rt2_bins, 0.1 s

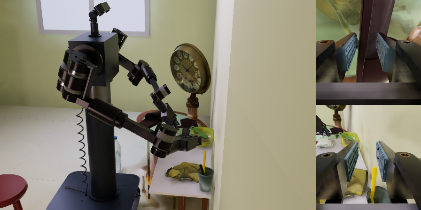R 541 -424 269, 36 90 -26, 93 -34 11, 26. L 429 211 41, 34 58 -74, -5 79 61, 28. Camera 525 -1775 909, -10 93 -34, 99 11 0

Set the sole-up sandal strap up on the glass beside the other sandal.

0 128 128 128 128 128 128 171 128 128 128 128 128 128 166
